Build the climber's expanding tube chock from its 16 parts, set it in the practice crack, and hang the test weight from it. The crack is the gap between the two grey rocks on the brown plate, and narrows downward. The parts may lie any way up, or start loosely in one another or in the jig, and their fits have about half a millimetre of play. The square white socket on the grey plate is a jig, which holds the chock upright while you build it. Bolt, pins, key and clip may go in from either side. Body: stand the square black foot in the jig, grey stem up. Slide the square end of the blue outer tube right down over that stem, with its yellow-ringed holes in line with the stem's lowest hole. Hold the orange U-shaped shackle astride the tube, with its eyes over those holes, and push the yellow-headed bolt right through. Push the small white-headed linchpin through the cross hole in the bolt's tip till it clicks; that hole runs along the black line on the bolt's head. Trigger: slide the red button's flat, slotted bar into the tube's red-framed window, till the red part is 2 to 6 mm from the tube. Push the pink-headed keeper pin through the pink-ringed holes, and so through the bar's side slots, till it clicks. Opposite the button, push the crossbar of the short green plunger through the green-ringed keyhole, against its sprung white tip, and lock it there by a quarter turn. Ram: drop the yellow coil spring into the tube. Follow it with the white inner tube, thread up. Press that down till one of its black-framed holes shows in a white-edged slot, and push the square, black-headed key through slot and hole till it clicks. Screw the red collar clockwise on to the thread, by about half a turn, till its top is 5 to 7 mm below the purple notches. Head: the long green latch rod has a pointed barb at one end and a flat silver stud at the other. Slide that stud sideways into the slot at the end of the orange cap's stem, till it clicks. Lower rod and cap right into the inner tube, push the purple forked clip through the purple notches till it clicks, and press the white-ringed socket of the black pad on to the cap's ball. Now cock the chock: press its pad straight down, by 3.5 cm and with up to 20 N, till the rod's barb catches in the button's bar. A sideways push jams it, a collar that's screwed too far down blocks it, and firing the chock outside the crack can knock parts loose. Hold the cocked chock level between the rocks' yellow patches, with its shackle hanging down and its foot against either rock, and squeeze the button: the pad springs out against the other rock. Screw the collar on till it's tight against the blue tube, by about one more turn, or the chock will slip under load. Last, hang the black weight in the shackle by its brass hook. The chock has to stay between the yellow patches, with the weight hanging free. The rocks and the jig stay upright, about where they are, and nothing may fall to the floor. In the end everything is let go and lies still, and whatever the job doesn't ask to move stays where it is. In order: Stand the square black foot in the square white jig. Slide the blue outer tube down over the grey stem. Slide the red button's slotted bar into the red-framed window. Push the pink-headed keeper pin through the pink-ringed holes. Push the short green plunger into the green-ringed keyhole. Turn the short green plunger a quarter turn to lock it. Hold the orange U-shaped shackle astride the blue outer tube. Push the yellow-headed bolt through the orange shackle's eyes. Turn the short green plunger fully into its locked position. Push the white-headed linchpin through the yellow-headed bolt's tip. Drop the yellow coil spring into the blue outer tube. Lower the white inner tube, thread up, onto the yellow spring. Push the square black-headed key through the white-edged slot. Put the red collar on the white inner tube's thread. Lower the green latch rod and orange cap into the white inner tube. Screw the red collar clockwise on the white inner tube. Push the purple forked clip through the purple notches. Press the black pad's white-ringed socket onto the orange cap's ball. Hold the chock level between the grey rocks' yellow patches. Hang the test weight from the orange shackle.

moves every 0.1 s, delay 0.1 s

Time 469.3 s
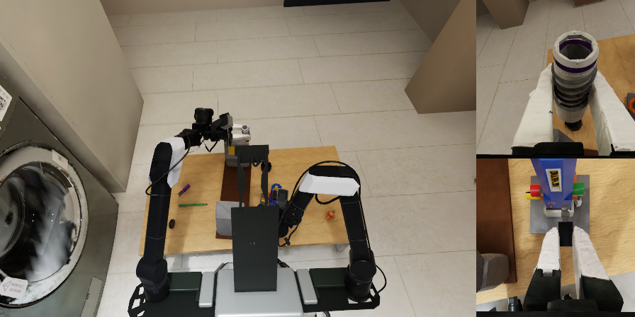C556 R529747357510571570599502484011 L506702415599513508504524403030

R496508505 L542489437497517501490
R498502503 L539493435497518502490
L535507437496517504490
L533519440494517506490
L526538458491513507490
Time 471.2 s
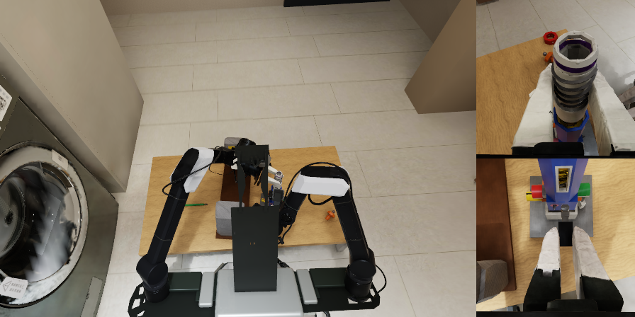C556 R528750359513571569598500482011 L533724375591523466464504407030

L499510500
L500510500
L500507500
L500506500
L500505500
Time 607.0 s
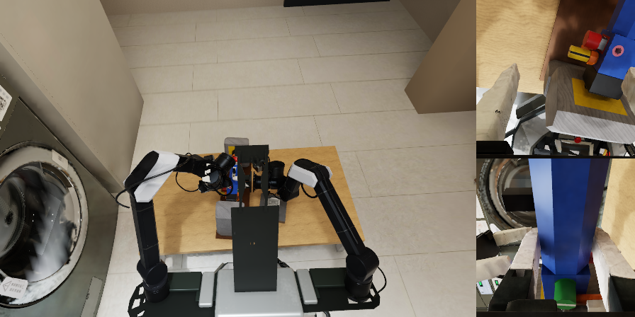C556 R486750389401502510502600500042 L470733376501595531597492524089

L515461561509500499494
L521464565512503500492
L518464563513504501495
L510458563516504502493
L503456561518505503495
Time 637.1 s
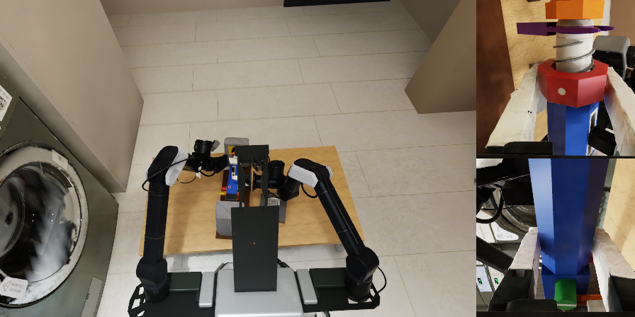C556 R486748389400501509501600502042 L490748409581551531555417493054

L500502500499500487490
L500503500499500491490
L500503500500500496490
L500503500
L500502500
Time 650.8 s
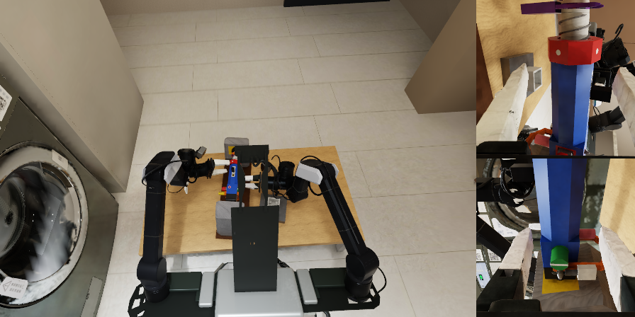C556 R496749388401501510502600504055 L480746406592524530526404496074

R515523522520507493500
R522530528524509491500
R525533531528509489500
R529534532530509487500
R531534531530509486500
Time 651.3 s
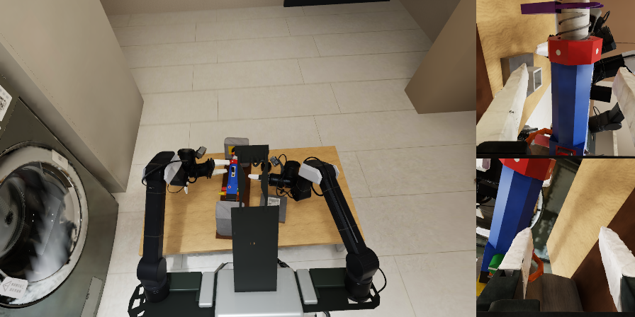C556 R505760401404508525519587546055 L480746406592524530526404496074

R534534530529508485507
R535534528528508484507
R537532527528507482506
R538532524528506481500
R537528521524506482500
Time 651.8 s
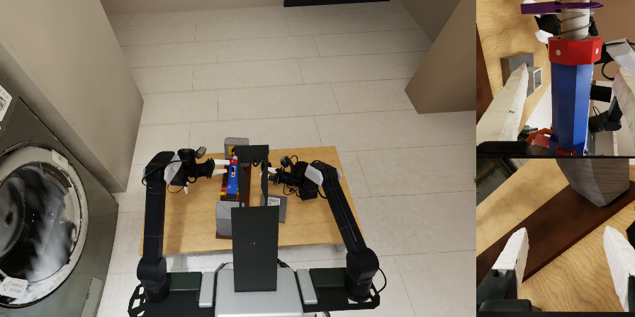C556 R522775416411515544546541579063 L480746406592524530526404496074

R535528518521505483500
R527522515517504486500
R522518513514503488500
R506512510508501493500
R495508509
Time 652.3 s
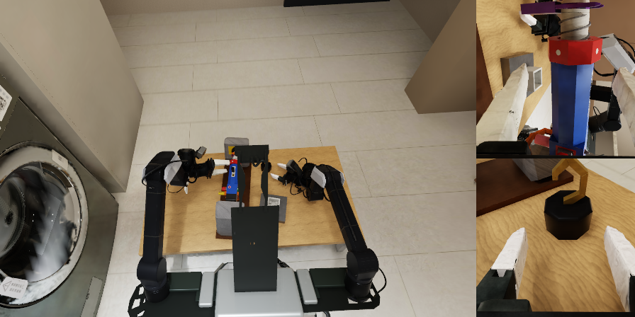C556 R536786425419519556557501582064 L480746406592524530526404496074

R492504504
R494502500
R495502498
R496502498
R496502498
R496502498
R497502498
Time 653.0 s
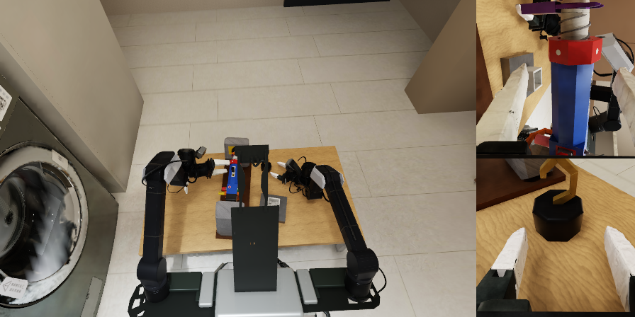C556 R536787427420520557558499582064 L480746406592524530526404496074

R498502499
hold
hold
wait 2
R493502503
R486504507500502500500
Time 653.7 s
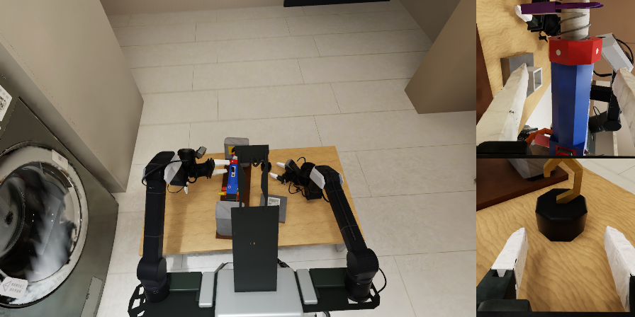C556 R535787427420520557558499582064 L480746406592524530526404496074

R479505509
R477505510499500500500
R484503510
R490501508
R496500505
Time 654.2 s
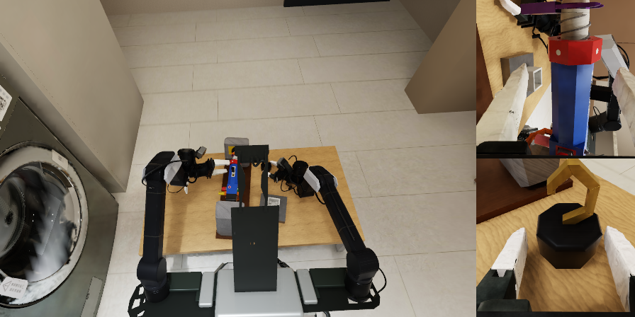C556 R526789431421521558559500581064 L480746406592524530526404496074

R498501501
R500501500500500500460
R500500500500500500460
R500500500500500500460
R500500500500500500460
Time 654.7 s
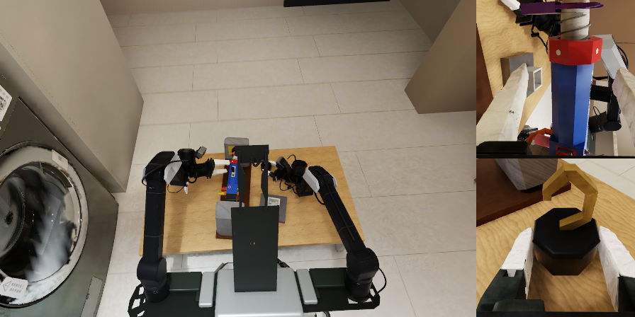C556 R526789432421521558559500581052 L480746406592524530526404496074

R500500500500500500460
R500490500
R500480500
R500475500
R499469503
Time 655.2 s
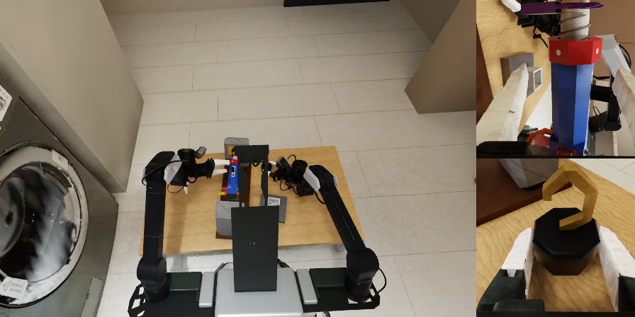C556 R526789431422524557559502580052 L480746406592524530526404496074

R498472506505500501490
R497473509506500502490
R496475509507500502490
R496476509507499502490
R496475510507499502490
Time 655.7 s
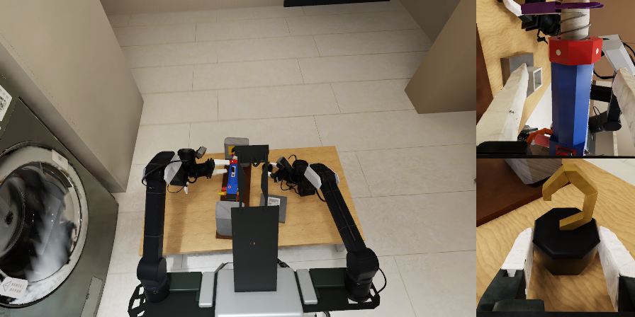C556 R527789429422527557560504580052 L480746406592524530526404496074

R496475510507499502490
R497478509507500502490
R498486506505500502490
R499496502
hold
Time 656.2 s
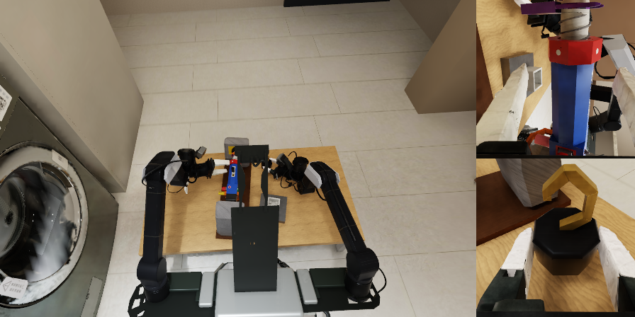C556 R526782431421521558559500581052 L480746406592524530526404496074

hold
hold
hold
hold
hold
hold
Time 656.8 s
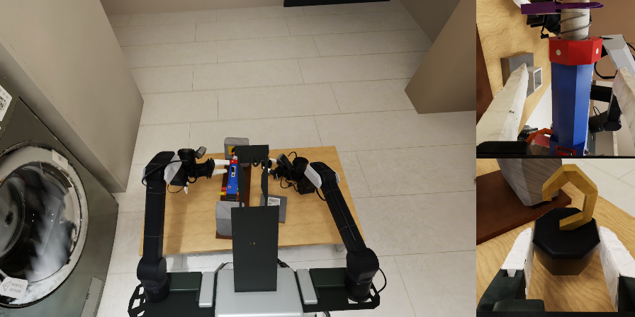C556 R526782431421521558559500581052 L480746406592524530526404496074

R493499495499497499490 L498500496496498502500
R485499490499494499490 L496502492493497504500
R470497480499489499490 L492502483486496507500
R460495472499485499490 L489504475481494510500
R451492461498481500490 L485503466479494512500
R447489454498479500490 L484503460478495513500
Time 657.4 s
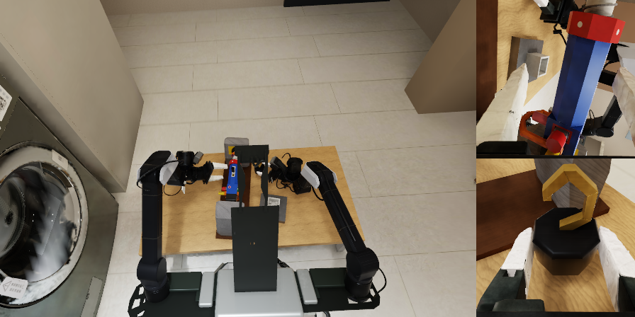C556 R515782423413523544545500589052 L476748399586541530537409519074

R448486449498478500490 L485502461481496512500
R451484446498477501490 L487500466485497510500
R459483448498479502490 L491500475490499506496
R465483451498481503490 L494500482493499504500
R475487457499485502490 L497501491496499503500
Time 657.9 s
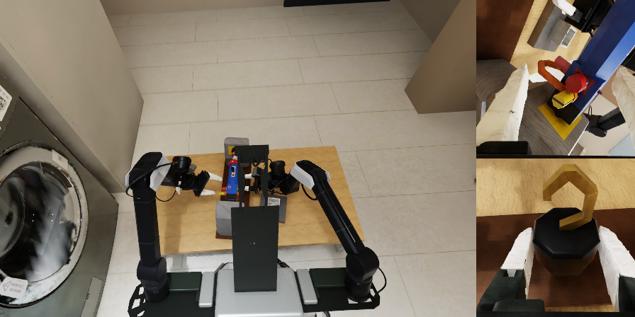C556 R492775399403522511511500599052 L469749383576561521548424544073

R482490461498489502490 L500501495
R491495469498494501490
R496499476498497500490
R499501486
R500500492
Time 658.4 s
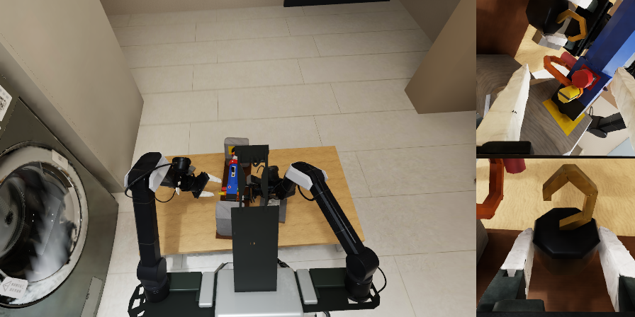C556 R486772386402519499499501600052 L468749382575563520550426546071

R500499495
R500499495
R499500495
R499501495
R499501495
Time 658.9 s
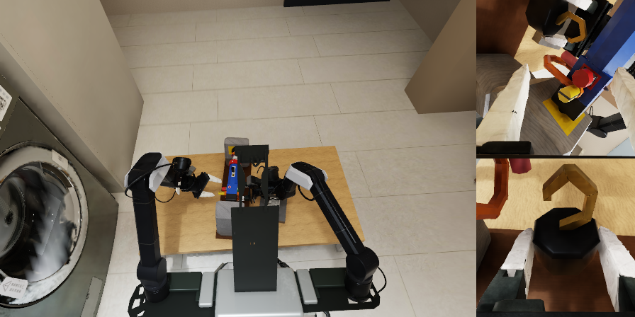C556 R486771386402519499499501600052 L469749382575563520550426546071

R500501496
R500500498
hold
hold
hold
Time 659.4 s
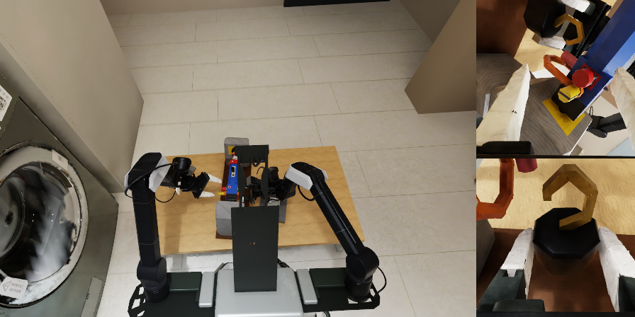C556 R486772384402520498498502600052 L469749382575563520550426546071

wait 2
R500499495501499501490
R501498489
R501498485502499501490
R500498485
R500499487
R500500489
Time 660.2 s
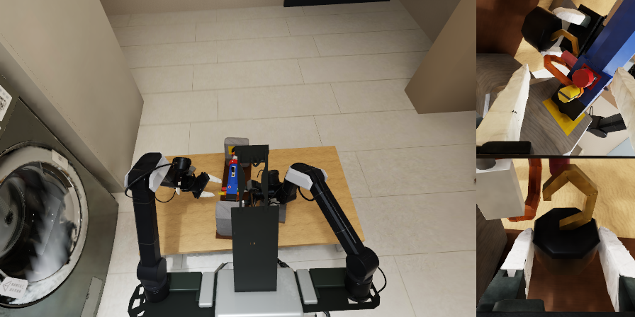C556 R486771379402518497497500600052 L469749382575563520550426546071

R500501490
R500501490
R500501490
R500501490
R501501495
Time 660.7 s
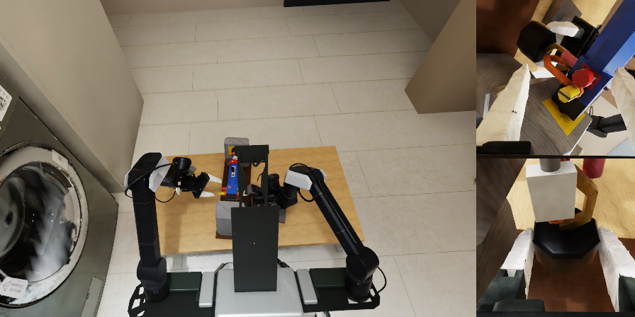C556 R486770374402518497497499600052 L469749382575563520550426546071

R501501498
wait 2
R500504502
R499508502500501497490
R499511502500501497490
R499511500
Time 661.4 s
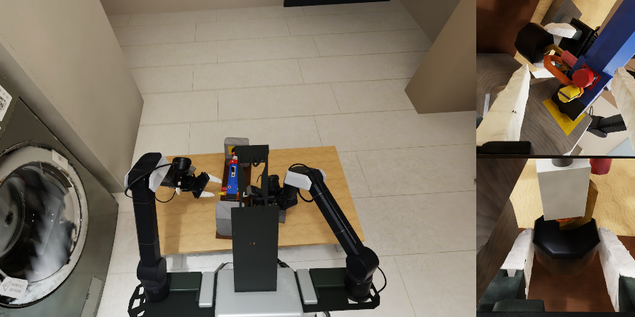C556 R486771374402520497497500600052 L469749382575563520550426546071

R499510500
R500509500
R500509501
R501509501
R501507501
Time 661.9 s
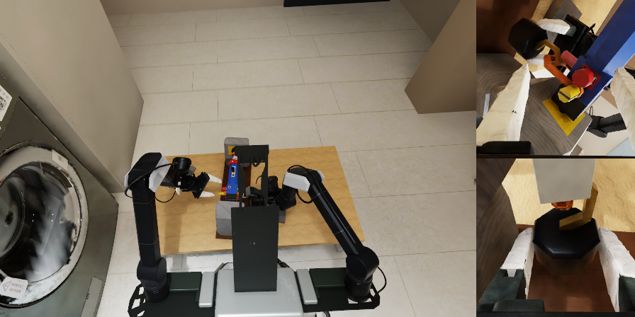C556 R485774374402520497497500600052 L469749382575563520550426546071

R502505501
R502504502
R502504502
R502504502
R502503501
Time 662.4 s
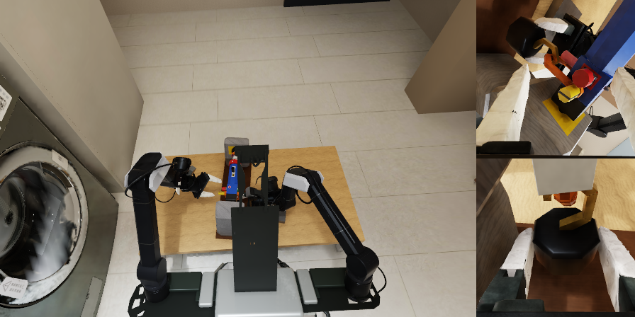C556 R485775374402520497497500600052 L469749382575563520550426546071

R502503500
R502503500
R502503500
R501503499
R501502499
R501502499
R500502499
R500502498
R500502499
R501502499
R501502499
R500502499
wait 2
R500501500500500500515
R500500500500500500515
R500500500500500500512
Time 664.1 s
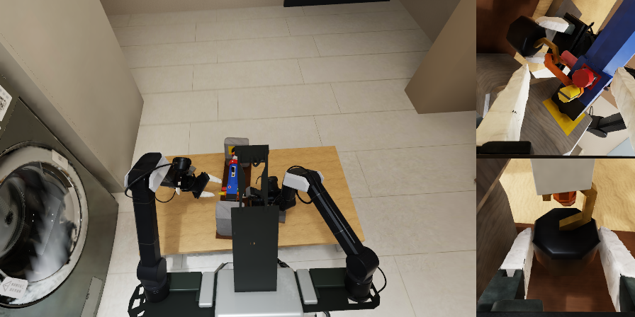C556 R485775374402520497497499600059 L469749382575563520550426546071

hold
R506500500 L494495499
R511499500 L488490497
R521497502 L479482497
R527496502 L473478497
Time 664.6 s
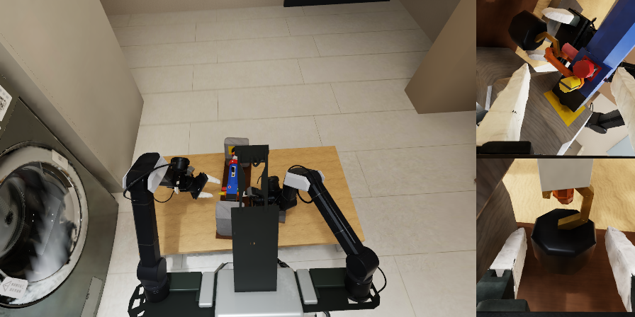C556 R487774374402519497496499600065 L467747380575563518550427546071

R531495503 L471477498
R531495502 L473478500
R531495502 L479483501
R530495501 L484488501
R524497501 L491494502
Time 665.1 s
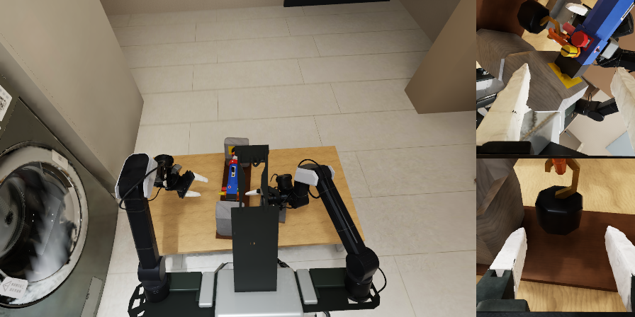C556 R501771375402519497496498600065 L456738377575563519550427546071

R518498501 L496498503
R510500500 L499499503
R505501500 L499499502
R502501499 L499499502
L499499502
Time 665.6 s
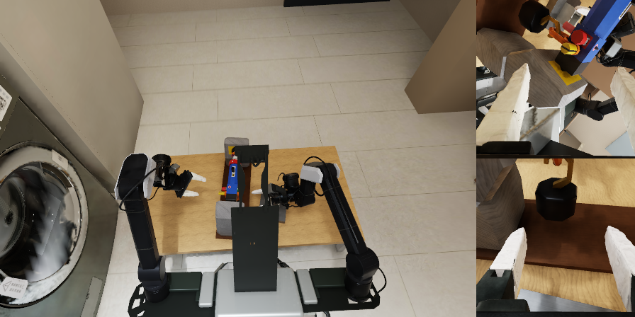C556 R507770375402519497497498600065 L454737377575564519550427547071

L499499502
hold
hold
hold
hold
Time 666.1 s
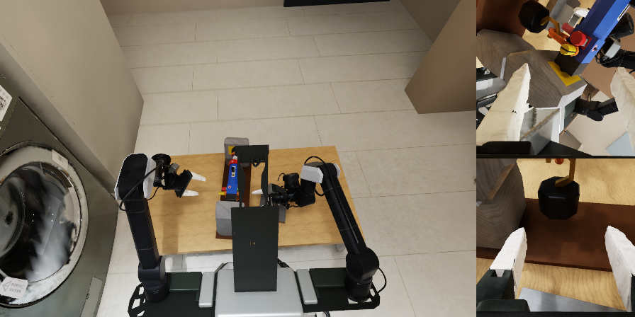C556 R507770375402519497497498600065 L454737377575563519550427546071

hold
hold
hold
hold
hold
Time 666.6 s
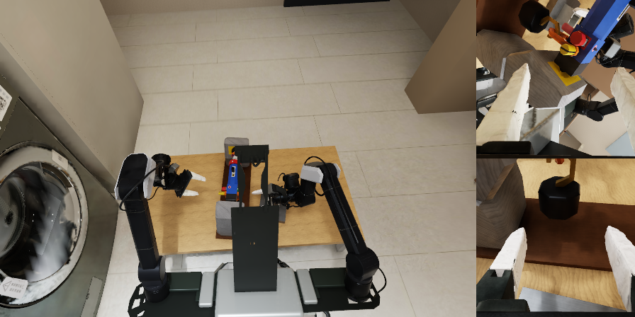C556 R507770375402519497497498600065 L454737377575563520550427546071

hold
hold
hold
hold
hold
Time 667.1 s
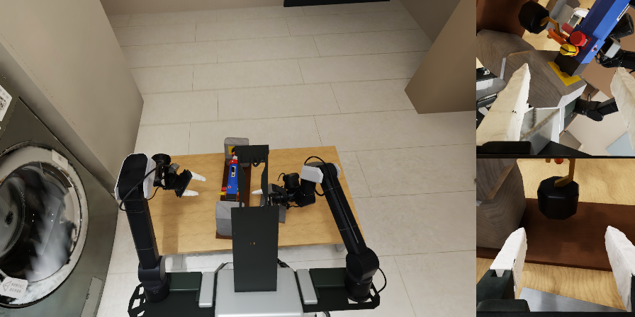C556 R507770375402519497497498600065 L454737377575563520550427546071

hold
hold
hold
hold
hold
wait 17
done
